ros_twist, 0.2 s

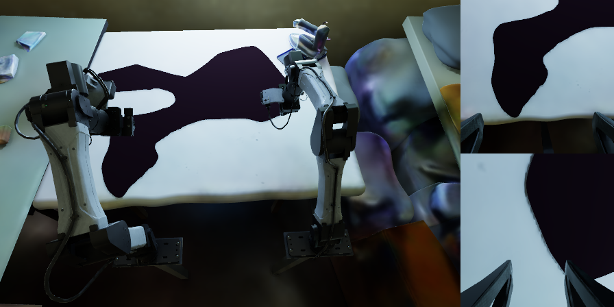R 491 -210 88, 19 10 -98, 98 6 20, 48. L 271 310 322, 48 -1 -88, -2 -100 0, 98. Camera -148 29 908, 48 -3 -88, -5 -100 1

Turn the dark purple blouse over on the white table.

right_twist: {linear: {x: 0.096, y: 0.047, z: -0.111}, angular: {x: -0.18, y: 0.06, z: 0.62}}
right_gripper: {position: 0.046}
left_twist: {linear: {x: 0.000, y: 0.000, z: 0.000}, angular: {x: 0.00, y: 0.00, z: 0.00}}
left_gripper: {position: 0.098}
